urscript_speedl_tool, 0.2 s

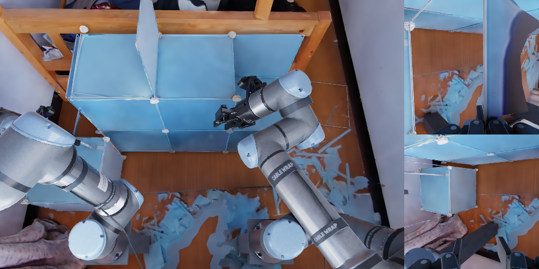R 63 863 388, -57 82 0, 82 57 0, 44. L -519 1099 416, 60 80 -1, 80 -60 0, 4. Camera 1794, 0 93 38, 100 0 0

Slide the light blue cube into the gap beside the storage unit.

speedl(in_tool([0.000, 0.000, 0.000, 0.00, 0.00, 0.00]), a=5) # right
rq_move(127) # right
speedl(in_tool([0.001, -0.022, -0.018, 0.00, -0.01, 0.01]), a=5) # left
rq_move(254) # left
